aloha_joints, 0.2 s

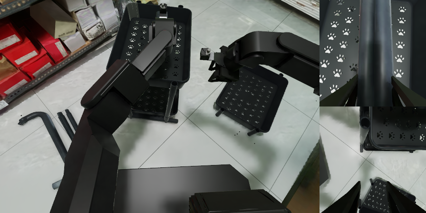R joints -87 43 86 -97 -77 27 67, 467 -137 498, 23 28 -93, 97 -17 19, 42. L joints 68 -1 -55 54 42 38 -70, 678 26 456, 57 -3 -82, -5 -100 0, 48. Camera 131 85 951, 43 -6 -90, -6 -100 4
[1.179, -0.022, -0.960, 0.941, 0.737, 0.666, -1.213, 0.48, -1.514, 0.755, 1.509, -1.687, -1.335, 0.472, 1.178, 0.42]

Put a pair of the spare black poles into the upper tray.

[1.114, 0.006, -0.949, 0.820, 0.759, 0.614, -1.117, 0.04, -1.514, 0.755, 1.509, -1.687, -1.335, 0.472, 1.178, 0.42]
